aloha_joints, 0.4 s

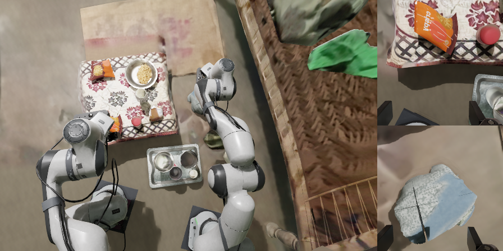R joints 12 53 8 -65 -5 116 -84, 722 -51 193, -4 1 -100, 98 22 -4, 88. L joints 31 -50 -15 -157 -12 107 -5, 287 345 401, -1 0 -100, 48 -88 0, 88. Camera 289 115 1386, 17 -10 -98, 28 -95 15
[0.536, -0.870, -0.261, -2.740, -0.205, 1.873, -0.085, 1.00, 0.210, 0.926, 0.132, -1.139, -0.094, 2.021, -1.469, 1.00]

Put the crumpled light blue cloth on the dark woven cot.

[0.536, -0.870, -0.261, -2.740, -0.205, 1.873, -0.085, 1.00, 0.208, 0.975, 0.137, -1.124, -0.122, 2.074, -1.564, 1.00]
